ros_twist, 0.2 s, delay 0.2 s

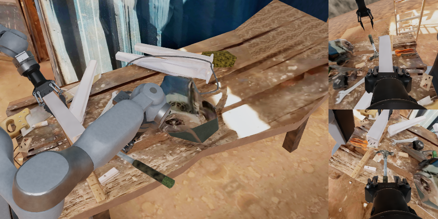R 426 -298 139, 2 41 -91, 93 34 17, 59. L 309 10 119, 18 -70 -69, -97 0 -25, 54. Camera 61 -996 998, 43 60 -67, 81 -58 0

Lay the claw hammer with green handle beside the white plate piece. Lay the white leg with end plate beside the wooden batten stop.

right_twist: {linear: {x: 0.002, y: -0.003, z: 0.001}, angular: {x: 0.00, y: 0.00, z: 0.00}}
right_gripper: {position: 0.060}
left_twist: {linear: {x: -0.120, y: -0.071, z: -0.023}, angular: {x: 0.04, y: 0.02, z: -0.17}}
left_gripper: {position: 0.013}
